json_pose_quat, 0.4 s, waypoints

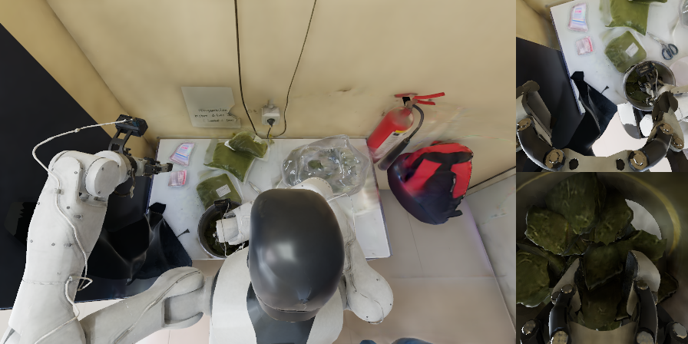R 255 151 52, 23 11 -97, 22 -97 -6, 50. L 354 349 508, 53 -13 -84, -25 -97 0, 120. Camera 15 55 1183, 41 -2 -91, -2 -100 2
{"right": {"position": [0.255, 0.151, 0.052], "rotation": [0.042, -0.986, -0.107, -0.121], "gripper": 0.050}, "left": {"position": [0.354, 0.349, 0.508], "rotation": [0.033, 0.952, -0.120, 0.280], "gripper": 0.120}}

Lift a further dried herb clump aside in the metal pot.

{"right": {"position": [0.254, 0.152, 0.051], "rotation": [0.043, -0.986, -0.106, -0.119], "gripper": 0.000}}
